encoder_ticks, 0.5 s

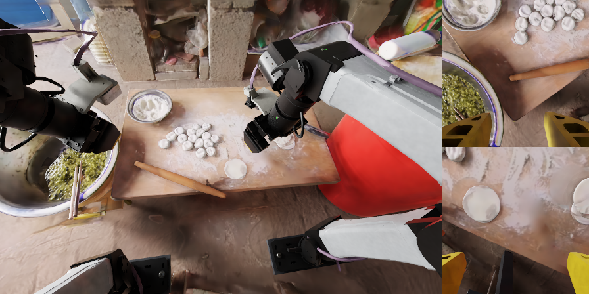R joints 19 83 72 -70 1 -8, 262 -143 159, 14 4 -99, 44 -90 3, 81. L joints 9 74 76 -74 18 43, 265 222 226, 34 -25 -91, -60 -80 0, 42. Camera 3 40 587, 49 -12 -86, -14 -99 6
2260,2995,2868,1248,2054,1959,81,2155,2890,2915,1204,2247,2541,42

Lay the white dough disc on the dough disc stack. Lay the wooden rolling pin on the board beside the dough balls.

2338,3104,2827,1317,2049,1957,81,2126,2898,2870,1217,2297,2671,42
